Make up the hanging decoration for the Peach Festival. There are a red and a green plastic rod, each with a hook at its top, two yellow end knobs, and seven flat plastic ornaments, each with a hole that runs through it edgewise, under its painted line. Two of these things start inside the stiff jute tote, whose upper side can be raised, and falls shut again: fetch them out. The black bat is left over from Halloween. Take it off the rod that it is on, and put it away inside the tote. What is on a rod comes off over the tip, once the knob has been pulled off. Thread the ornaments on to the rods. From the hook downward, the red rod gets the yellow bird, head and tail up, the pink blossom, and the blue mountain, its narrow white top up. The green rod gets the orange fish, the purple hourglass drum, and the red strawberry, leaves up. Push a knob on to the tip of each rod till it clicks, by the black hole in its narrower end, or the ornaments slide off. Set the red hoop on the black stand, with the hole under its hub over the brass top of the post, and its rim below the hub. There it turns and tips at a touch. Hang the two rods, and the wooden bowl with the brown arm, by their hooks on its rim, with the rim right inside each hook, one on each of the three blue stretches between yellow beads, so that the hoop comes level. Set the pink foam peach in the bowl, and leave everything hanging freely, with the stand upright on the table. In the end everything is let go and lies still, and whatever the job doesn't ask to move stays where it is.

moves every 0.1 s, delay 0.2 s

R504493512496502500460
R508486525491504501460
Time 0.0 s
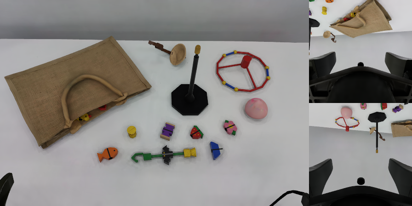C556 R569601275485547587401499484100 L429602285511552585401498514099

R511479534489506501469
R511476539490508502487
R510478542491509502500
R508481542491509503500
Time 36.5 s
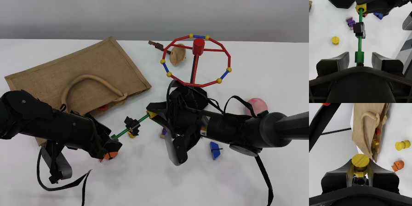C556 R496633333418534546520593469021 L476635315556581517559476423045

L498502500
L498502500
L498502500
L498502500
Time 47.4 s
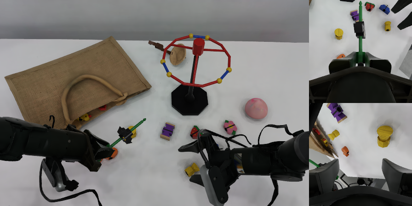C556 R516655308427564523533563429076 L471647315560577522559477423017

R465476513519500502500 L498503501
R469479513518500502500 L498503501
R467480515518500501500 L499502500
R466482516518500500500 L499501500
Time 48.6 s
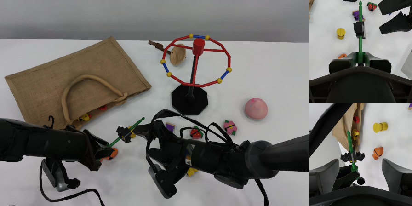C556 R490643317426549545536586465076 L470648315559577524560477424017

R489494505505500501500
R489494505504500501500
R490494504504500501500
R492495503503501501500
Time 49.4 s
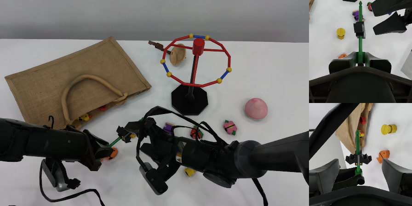C556 R486642320426547548537588471076 L470648315559577524560477424017

R497497500
R498498500
R499498500
hold
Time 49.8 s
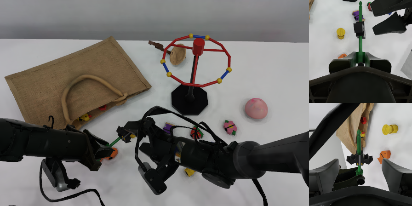C556 R486641320426547549537588471076 L470648315559577524560477424017

hold
R493502504
R488504506499499499500
R486506507
R490507505
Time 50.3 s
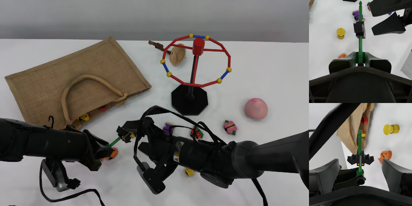C556 R485641320426546549536589471076 L470648315559577524560477424017

R492507503
R493507502
R493507502
R493506502
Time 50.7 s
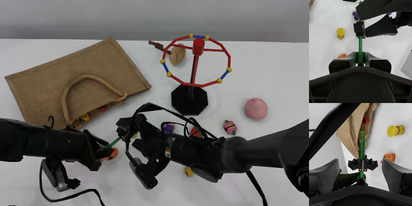C556 R481642323426546549537589472076 L470648315559577524560477424018

R494506503
R494506503
R496505502
R498504500
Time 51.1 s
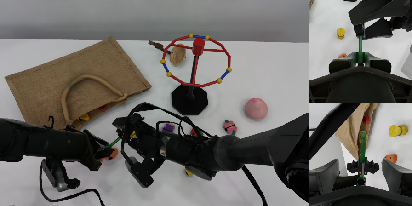C556 R478644324426547548537588472076 L470648315559577524560477424018

R500502500
R501502500
R501502500
R501502500
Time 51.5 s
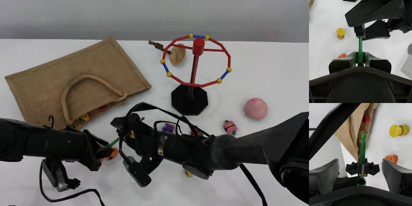C556 R477645324426547548538588472076 L470648315559577524560477424018

R501502500
R501501500499501500460
R500501500500501500460
R500501500500500500460
R500499500500500500460
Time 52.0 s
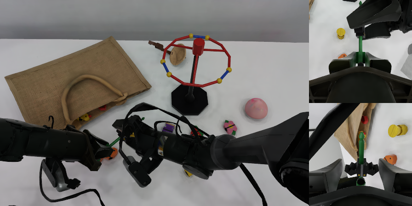C556 R477645324426548548538588471059 L470648315559577524560477424018

R500499500500500500460
R500499499500500500460
R509497508
R519496517
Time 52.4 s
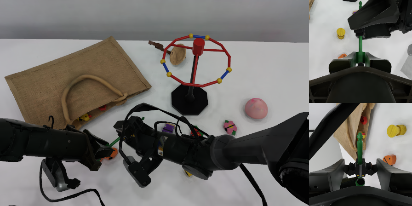C556 R477645325426548548538588470054 L470648315559577524561477424018

R526495522
R530494525
R531493524
R530493524501500500490
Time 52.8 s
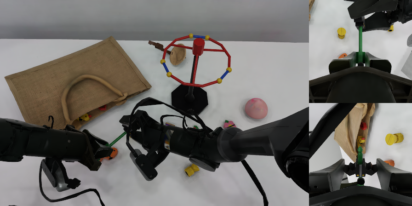C556 R482645329426548548538588470054 L470648315559577524561477424018

R529493523
R528492522501501500490
R525493521499507497490
R522494520498513495490
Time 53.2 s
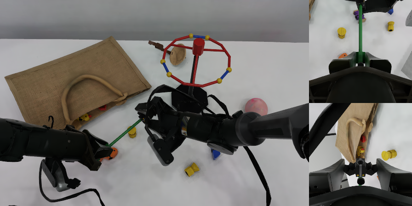C556 R492644337427548548538587469054 L470648315559577524561477424018

R520498516495518493490
R520502512492520492490
R516508503489519492490
R514511496486517492490
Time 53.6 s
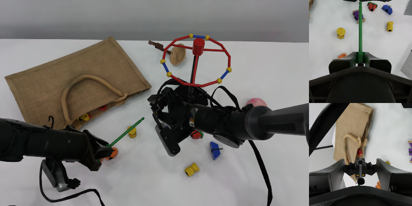C556 R499644342435553554538584462054 L470648315559577524561477424018

R510515487483515494490
R507517480481513495490
R505518475479511495490
R504517473479512496490
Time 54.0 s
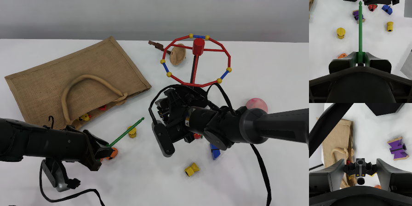C556 R504648341452567556536573442054 L470648315559577524561477424018

R505516472479513495490
R506516471480512494490
R508516470480513493490
R509516470481514493490
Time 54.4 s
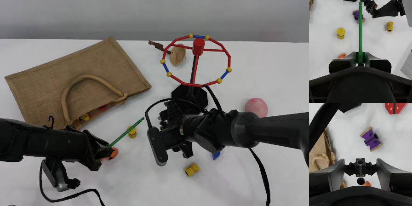C556 R505656331465583543530553421054 L470648315559577524561477424018

R509517468480515493490
R508518466480514492490
R505518461478512492490
R502517459478510494490
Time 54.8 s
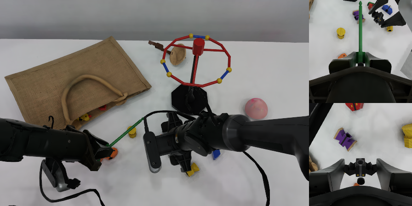C556 R508661322477593528519533408054 L470648315559577524561477424018

R501512470483507496490
R499511474486505497490
R497510476487503498490
R497510477488502498490
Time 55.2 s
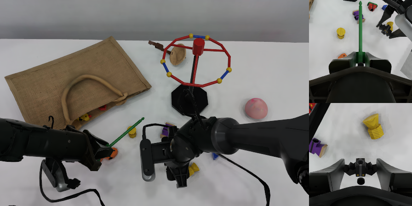C556 R508666311484598512509513401054 L470648315559577524561477424018

R498508481490501498490
R500509487494500499490
R500510493496499499490
R501511495
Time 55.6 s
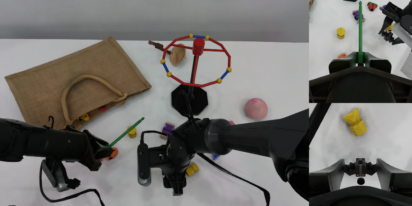C556 R506669305485599500504501400054 L470648315559577524561477424018

R502511496
R500510497
R500510498
R500510498
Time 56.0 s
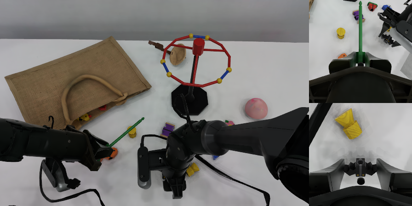C556 R507672304486599497504498400054 L470648315559577524561477424018

R501507498
R501505498
R502503497
R502502497
